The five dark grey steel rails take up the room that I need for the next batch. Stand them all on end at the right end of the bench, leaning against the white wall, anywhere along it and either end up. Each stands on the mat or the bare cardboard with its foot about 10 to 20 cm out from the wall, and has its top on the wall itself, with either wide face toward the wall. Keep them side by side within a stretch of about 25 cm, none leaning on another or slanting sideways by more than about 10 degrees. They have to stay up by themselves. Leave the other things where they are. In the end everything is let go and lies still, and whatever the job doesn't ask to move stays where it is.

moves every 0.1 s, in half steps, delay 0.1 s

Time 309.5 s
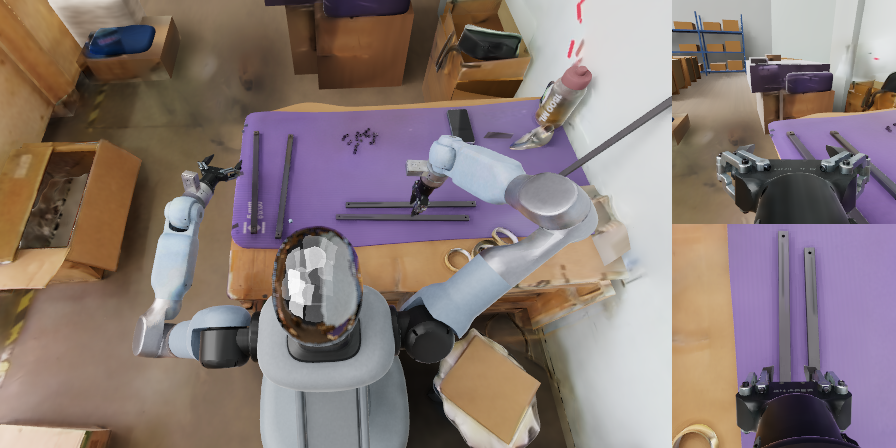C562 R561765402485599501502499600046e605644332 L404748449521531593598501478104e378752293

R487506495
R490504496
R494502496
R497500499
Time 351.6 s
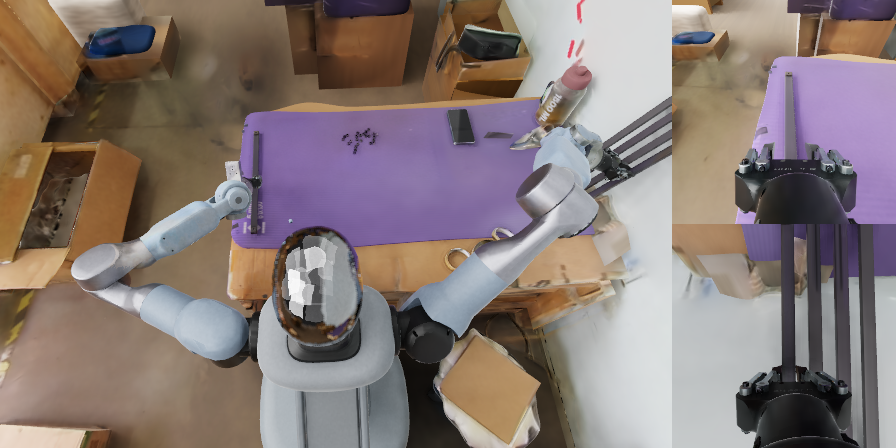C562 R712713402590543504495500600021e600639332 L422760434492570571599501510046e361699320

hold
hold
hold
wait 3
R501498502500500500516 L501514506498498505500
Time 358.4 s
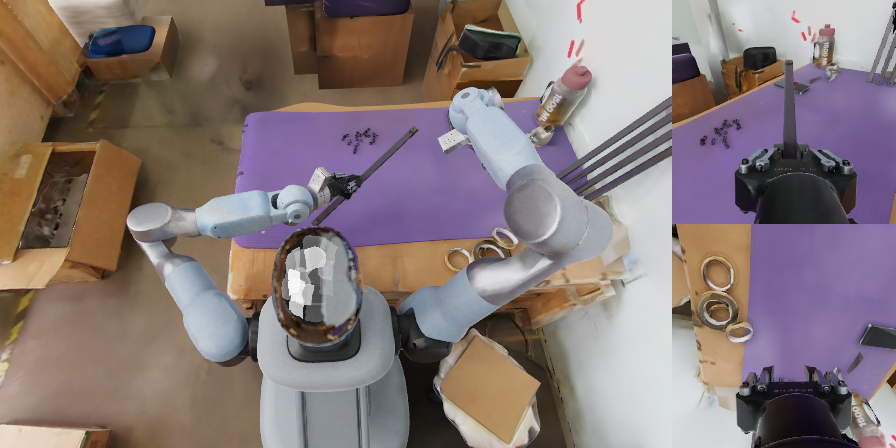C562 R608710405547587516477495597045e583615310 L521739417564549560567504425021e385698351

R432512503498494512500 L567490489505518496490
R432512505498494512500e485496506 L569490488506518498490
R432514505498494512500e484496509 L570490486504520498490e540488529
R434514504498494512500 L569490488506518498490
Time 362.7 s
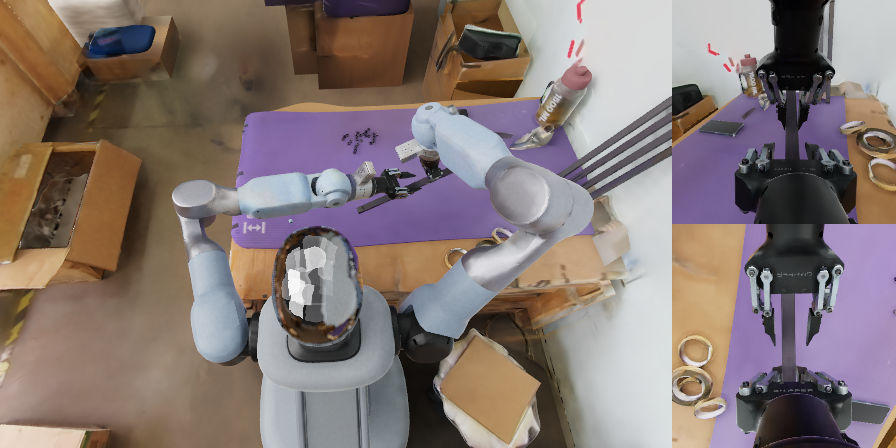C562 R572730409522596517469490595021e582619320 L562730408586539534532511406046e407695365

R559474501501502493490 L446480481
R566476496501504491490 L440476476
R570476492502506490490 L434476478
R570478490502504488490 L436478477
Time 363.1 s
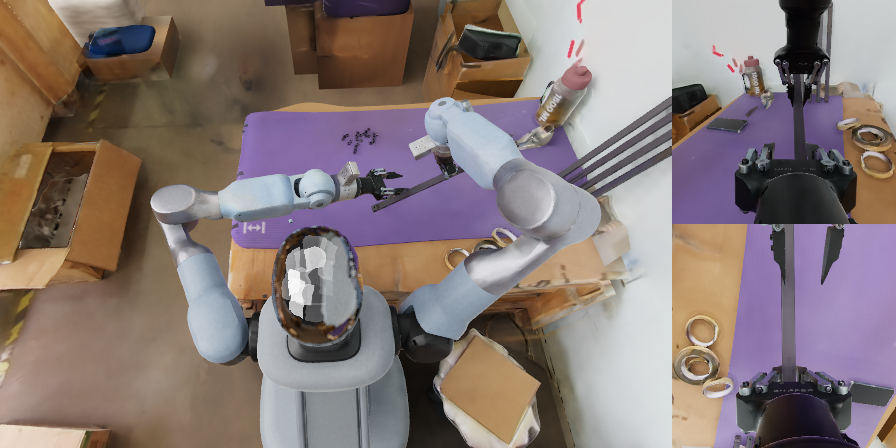C562 R584726409527595517470491595021e583618317 L550726405586539534532510406046e397693359

R569478488500504489490 L439480478
R568480486500504489490 L441482479
R571478489502506488490 L454486485
R569480488502506488490 L467488488
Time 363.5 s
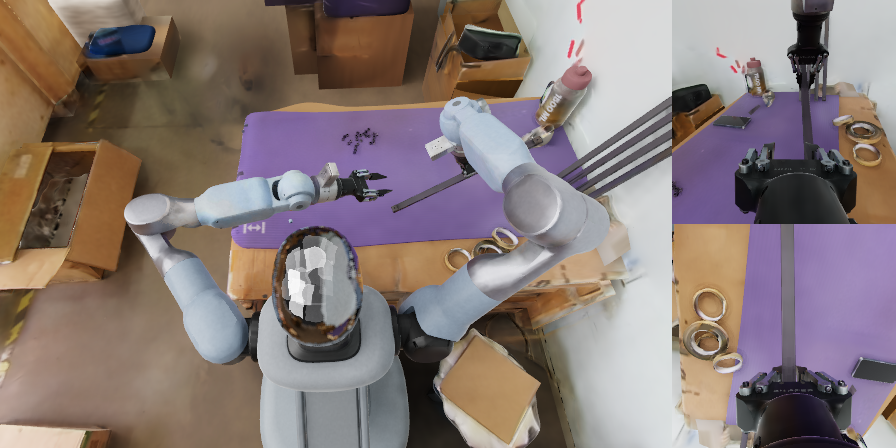C562 R599722407536592517472493596021e585617313 L537723401586539534532510406046e386691352

R571478487502504488490e514502481 L485494491
R571478487502504488490e516502482 L497498497
R569480488502506488490
R569480488502506488490
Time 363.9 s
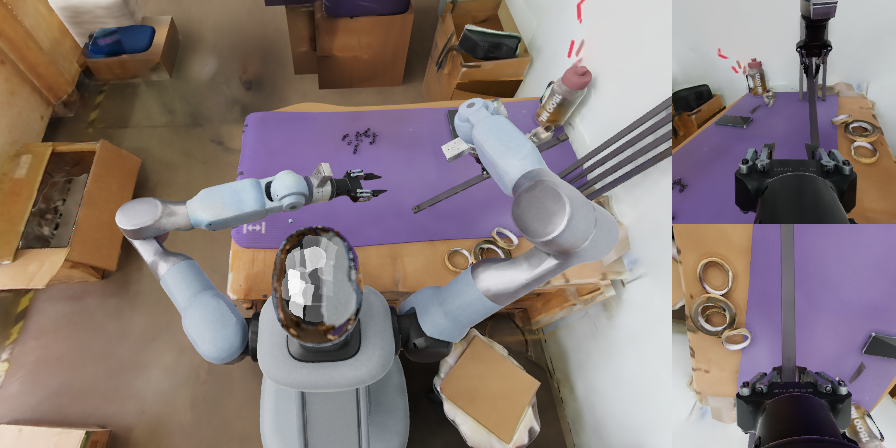C562 R613718405545588517475495597021e587617310 L534721401586539534532511406046e383690349

R569480488502504488490
R569478488501504487490
R571480487501506487490
R571480489501506487490
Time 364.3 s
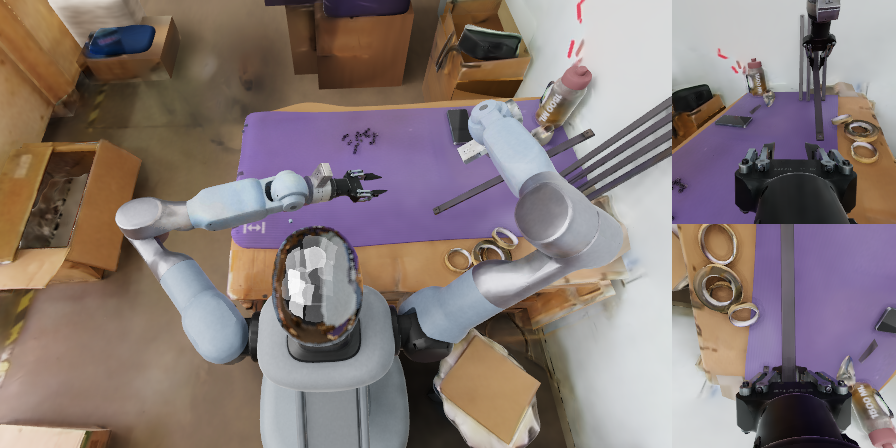C562 R627714402553583515477497597021e587617308 L534721400586539534532511406046e383690349

R571478489502504488490
R571480487502504488490
R571480487503506486490
R571482487503506486490 Le500488500
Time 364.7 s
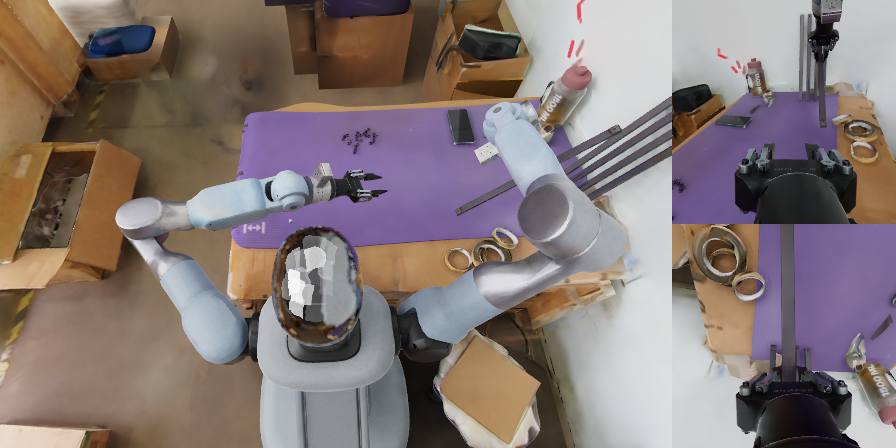C562 R642710400561578514480498598021e587617307 L534721400586539534532511406046e383690349

R571482487501506487490 Le500486500
R571482487501506487490
R573484488501506487490
R573486487501506487490
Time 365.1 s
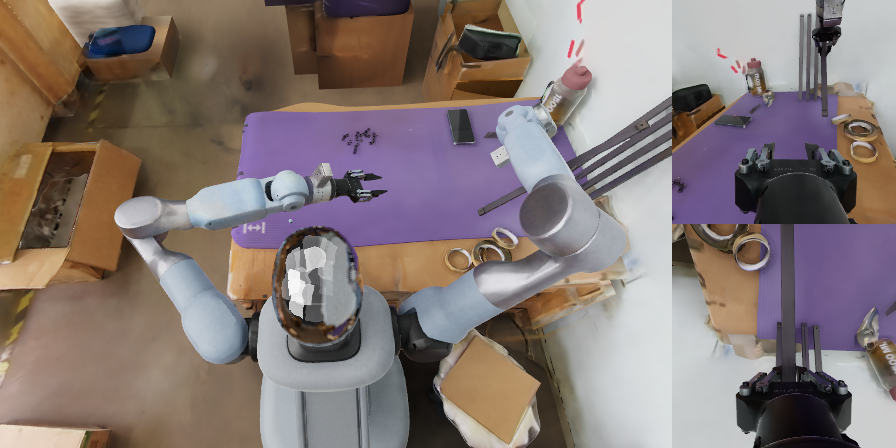C562 R656706398569571513483499599021e588617308 L534721400586539533532511406046e383688349

R573486487501506487490
R573486487500506485490
R573486487502506484490
R573488487502506484490e516512506
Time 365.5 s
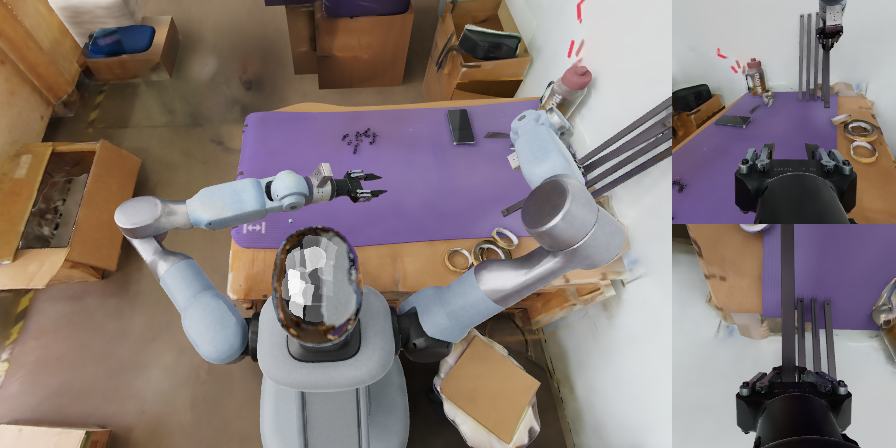C562 R671703396577563511486500599021e589619310 L534721400586539533532510406046e383688349

R574488484500506485490
R573490487501506487490
R573488488503506486490
R574488486502506484490
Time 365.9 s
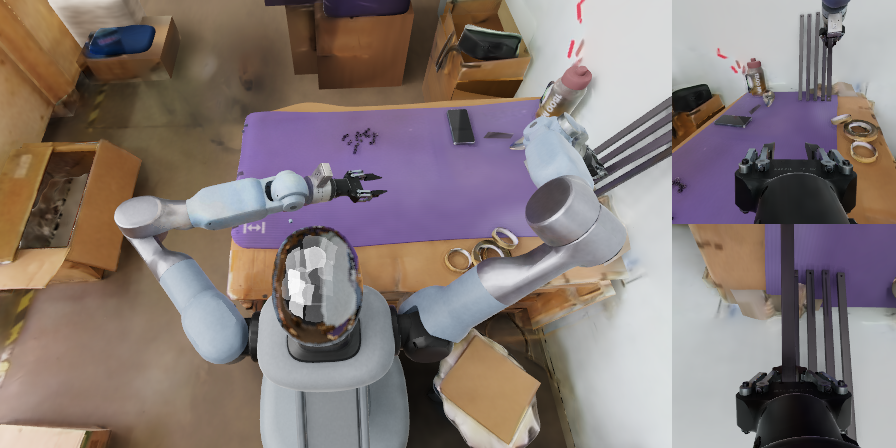C562 R685701394583555509490500599021e592621312 L534721400586539533532510406046e383688349

R573492487500506485490
R571494487500506485490
R568506491500506489490
R563518491501504491490
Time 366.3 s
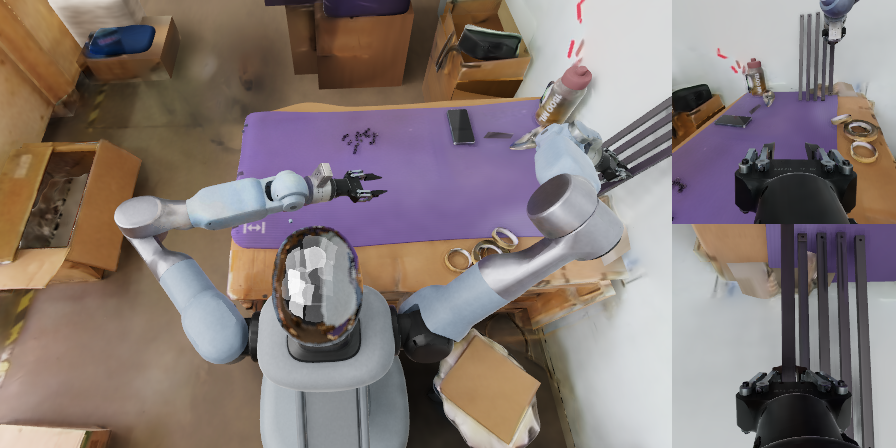C562 R699700392589546506493500600021e595625316 L534721400586539533532510406046e383688349

R552528495499502494490
R540534496
R532528499
R517512499
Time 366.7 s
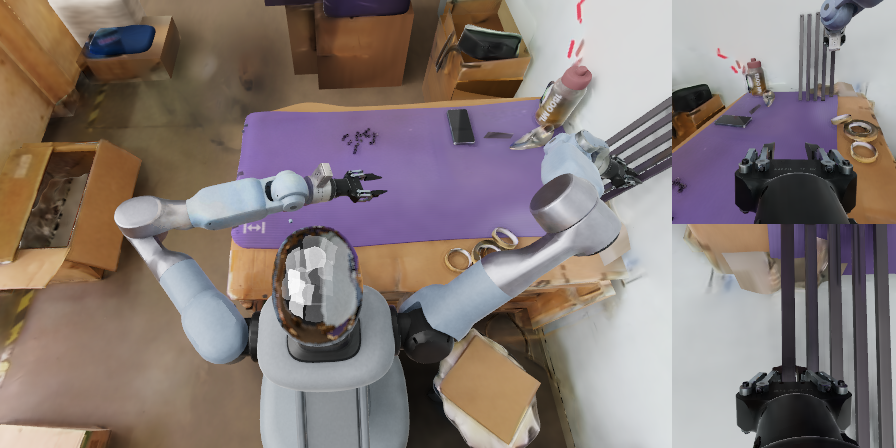C562 R709706391590543505495500600021e600631320 L534721400586539533532510406046e383688349

R512510502
R512512503
R513518499
R511512500
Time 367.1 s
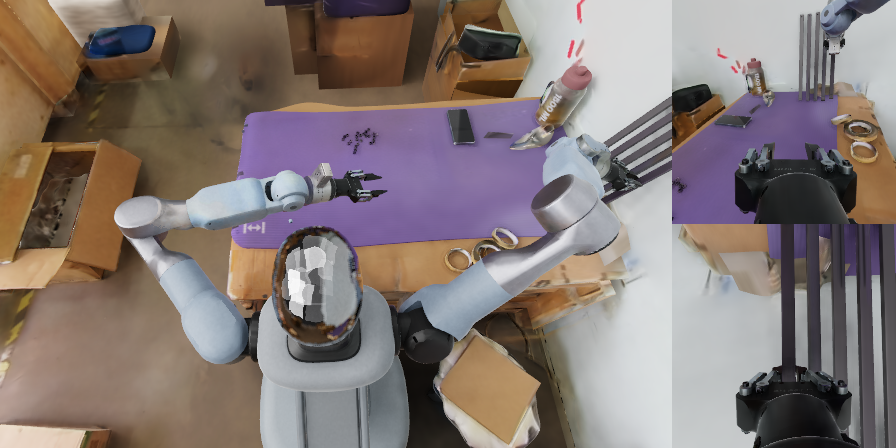C562 R711710391590543505495500600021e601633322 L534721400586539533532510406046e383688349

R509510501
R505504502
R503506501
R503508503
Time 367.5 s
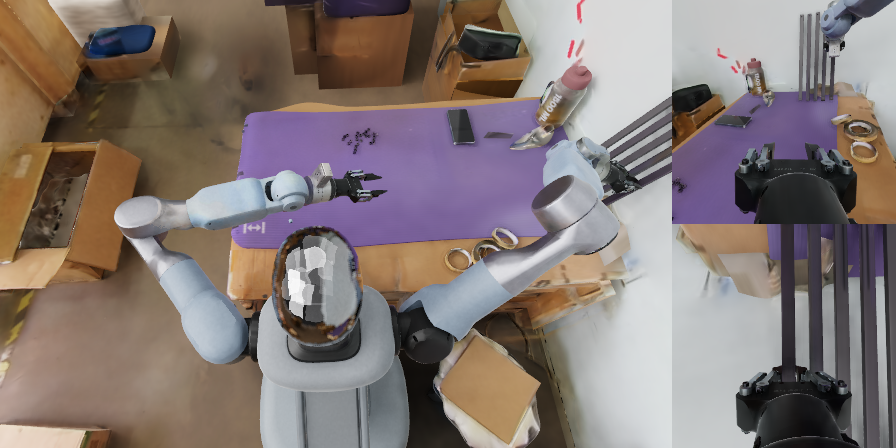C562 R713712391590543505495500600021e603634322 L534721400586539533532510406046e383688349

R504512500
R504506500
hold
hold
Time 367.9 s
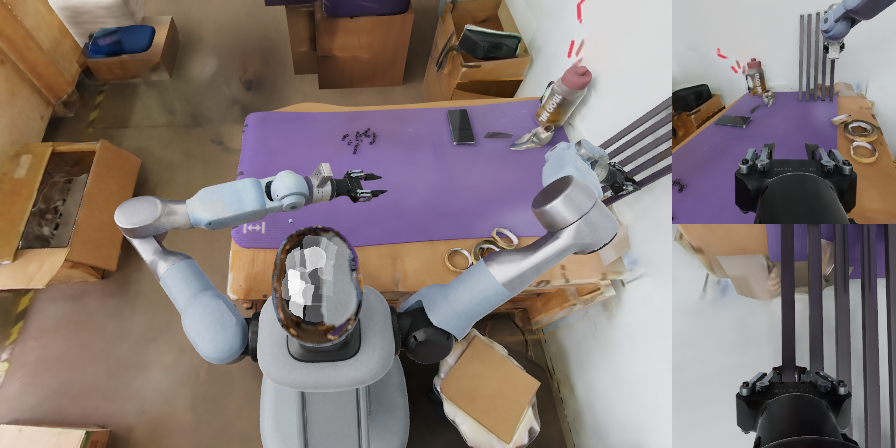C562 R713714391590543504495500600021e603635323 L534721400586539533532510406046e383688349

hold
R500498500502500499517
R500498500502500499517
R500500500500500500514
R499502498498500501505
hold
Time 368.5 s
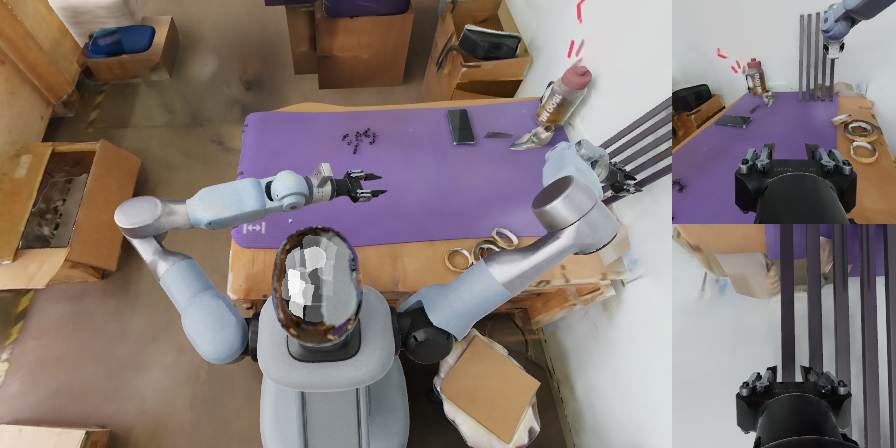C562 R713713391590542505495500600036e603635323 L534721400586539533532510406046e383688349

hold
hold
R484490498
R469478498
R452468499
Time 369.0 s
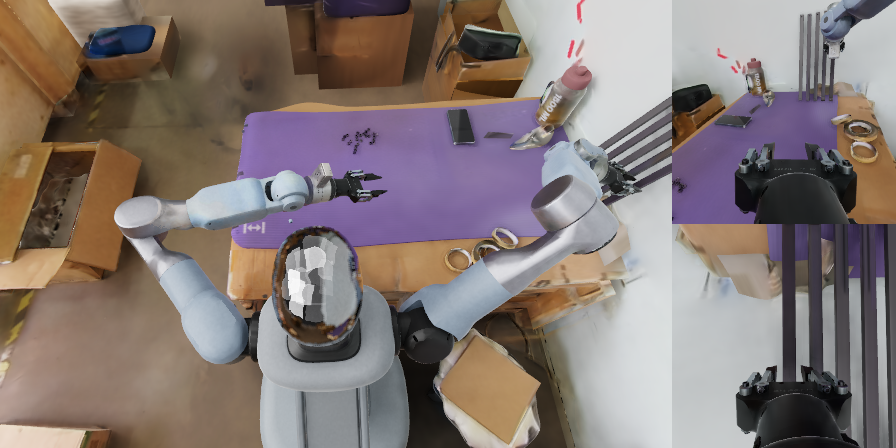C562 R711712391591542504495501600037e602634322 L534721400586539533532510406046e383688349

R444466496
R440464497
R442464496
R449468498
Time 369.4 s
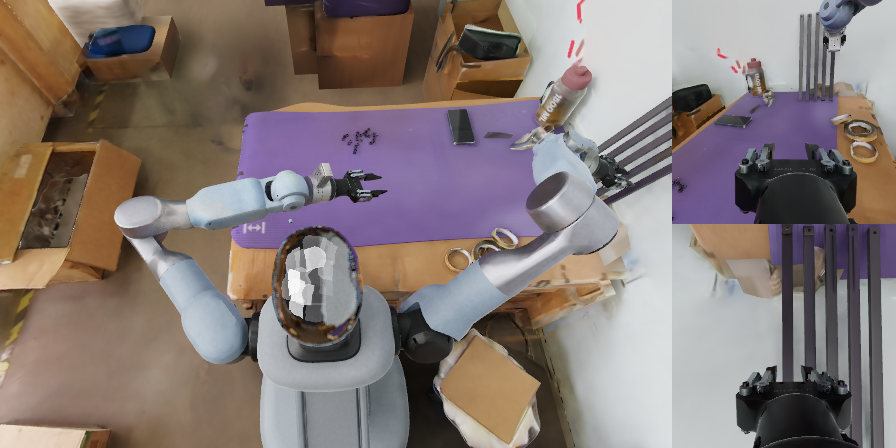C562 R701704391591542504495501600037e596627319 L534721400586539533532510406046e383688349

R454472500
R472484501
R489496500
R497504499
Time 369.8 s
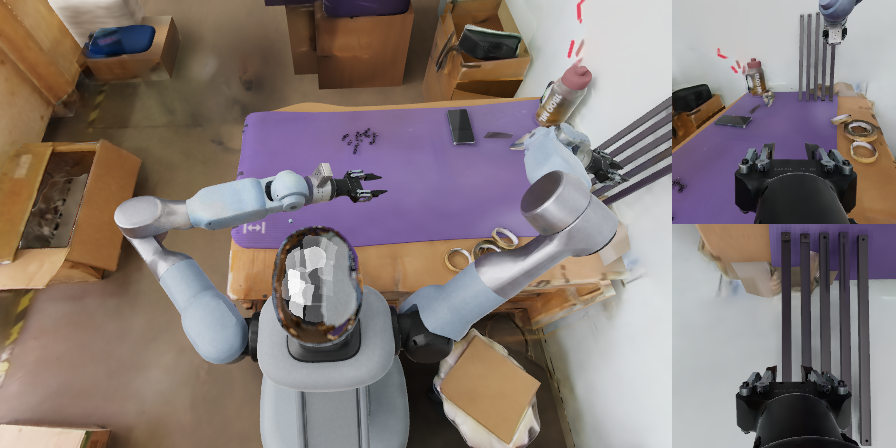C562 R694699391591542505495501600037e592623317 L534721400586539533532510406046e383688349

hold
hold
hold
hold
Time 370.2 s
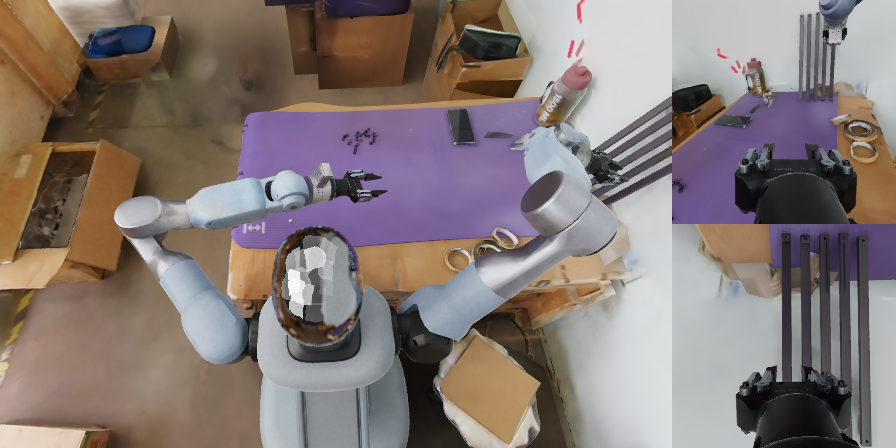C562 R693699391591542505495500600037e592623317 L534721400586539533532510406046e383688349

hold
hold
hold
hold
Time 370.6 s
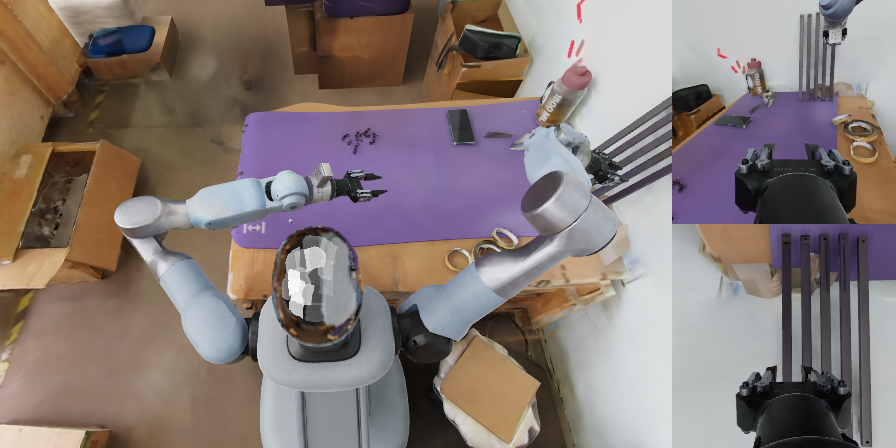C562 R693699390590542505495500600037e592623317 L534721400586539533532510406046e383688349

hold
hold
hold
hold
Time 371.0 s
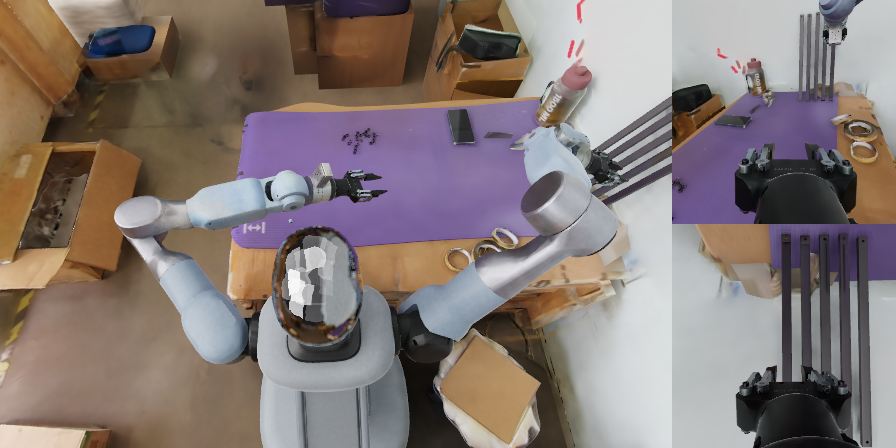C562 R693699391590542505495500600037e592623317 L534721400586539533532510406046e383688349

done
